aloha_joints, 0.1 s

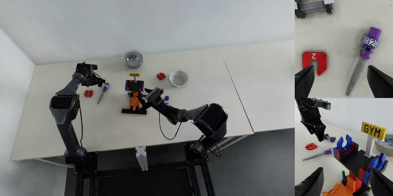R joints 43 92 -23 -2 -52 2, 306 -36 187, 73 64 -23, 66 -75 -1, 60. L joints -8 119 -91 6 55 -4, 454 267 96, 20 6 -98, -11 -99 -8, 72. Camera -156 -33 998, 47 -3 -88, -9 -100 -1
[-0.146, 2.075, -1.583, 0.100, 0.952, -0.062, 0.72, 0.749, 1.609, -0.406, -0.033, -0.910, 0.043, 0.60]

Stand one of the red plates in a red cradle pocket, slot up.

[-0.063, 2.121, -1.614, 0.046, 0.984, 0.045, 0.73, 0.749, 1.609, -0.406, -0.033, -0.910, 0.043, 0.61]
